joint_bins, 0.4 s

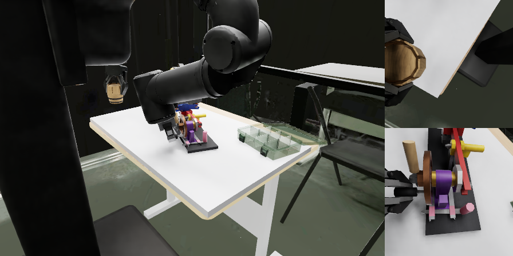R joints 159 -138 -74 -117 -93 -40 -55, 155 -53 41, 38 24 -89, -34 -86 -38, 17. L joints 110 89 62 -116 -32 -25 -49, 142 360 115, -23 -12 -97, -54 84 2, 68. Camera -279 -695 402, 59 71 -40, 77 -64 0

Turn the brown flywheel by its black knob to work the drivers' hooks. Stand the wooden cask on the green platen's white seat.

123 119 130 132 125 126 124 0 116 104 143 96 153 135 96 65
